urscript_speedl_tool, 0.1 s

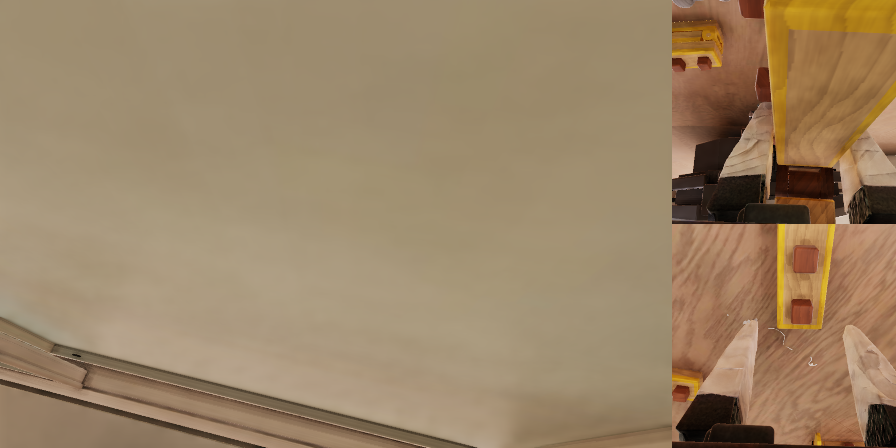R -266 876 489, -7 99 15, 89 0 45, 50. L -41 786 359, -7 88 47, -99 -10 5, 31. Camera 952, 0 89 46, 100 0 0

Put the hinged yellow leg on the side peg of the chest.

speedl(in_tool([0.004, 0.003, 0.042, -0.07, 0.03, -0.05]), a=5) # right
rq_move(130) # right
speedl(in_tool([0.000, 0.000, 0.000, 0.00, 0.00, 0.00]), a=5) # left
rq_move(255) # left
